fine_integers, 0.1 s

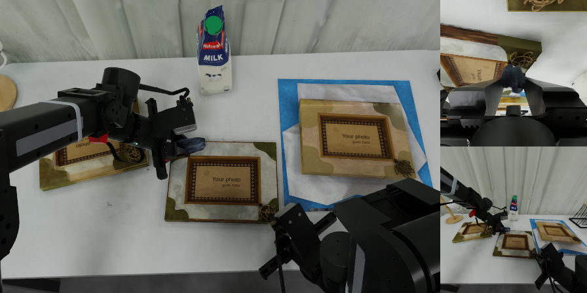R 328 -89 27, 70 54 -47, -61 79 -1, 0. L 467 90 53, 14 -61 -78, 97 23 -1, 28. Camera 152 -5 702, 44 3 -90, 3 -100 -2
32753,-8921,2684,-6811,19682,3999,0,46748,8961,5318,15863,20108,-5640,2768

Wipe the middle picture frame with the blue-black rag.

32178,-9331,1544,-6823,20242,3935,0,47494,10670,4469,15947,19944,-5773,0
